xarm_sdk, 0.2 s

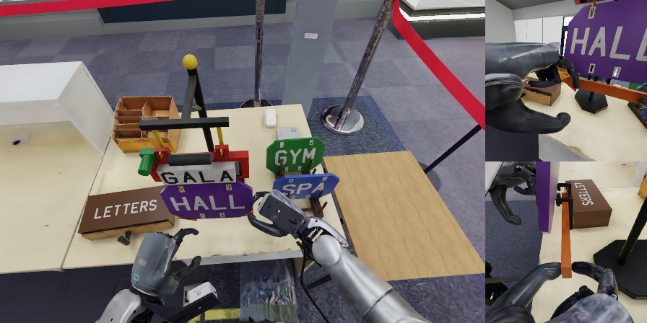R 434 -41 129, -1 90 -43, 100 0 -2, 10, tips 71 115 116, 58 129 126, 38 110 68, 21 117 74, -1 120 70. L 363 84 126, 51 -52 -69, -82 -4 -58, 49, tips 55 -86 138, 44 -153 138, 17 -115 74, -1 -124 83, -22 -128 77. Camera 227 -36 638, 58 0 -82, -4 -100 -3
right.set_servo_cartesian([433.7, -41.2, 129.0, -177.7, -64.2, 88.1])
right.set_gripper_position(84)
right.move_thumb(71.2, 115.5, 115.8)
right.move_index(58.4, 129.3, 125.7)
right.move_middle(37.6, 110.2, 68.0)
right.move_ring(20.6, 116.6, 74.0)
right.move_little(-0.9, 119.9, 69.7)
left.set_servo_cartesian([362.6, 84.2, 125.8, -140.0, -26.4, -107.5])
left.set_gripper_position(402)
left.move_thumb(54.6, -86.3, 137.9)
left.move_index(44.1, -153.0, 138.3)
left.move_middle(16.9, -115.4, 74.3)
left.move_ring(-0.8, -124.4, 83.5)
left.move_little(-22.3, -127.9, 77.2)

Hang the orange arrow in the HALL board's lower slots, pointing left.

right.set_servo_cartesian([427.9, -42.4, 126.1, -177.6, -63.9, 87.9])
right.set_gripper_position(0)
right.move_thumb(71.2, 115.1, 116.2)
right.move_index(58.4, 129.1, 125.6)
left.set_servo_cartesian([362.6, 84.1, 125.6, -140.0, -26.5, -107.5])
left.set_gripper_position(426)
left.move_thumb(54.6, -86.6, 137.8)
left.move_index(43.9, -152.2, 138.2)
left.move_ring(-0.8, -124.4, 83.4)
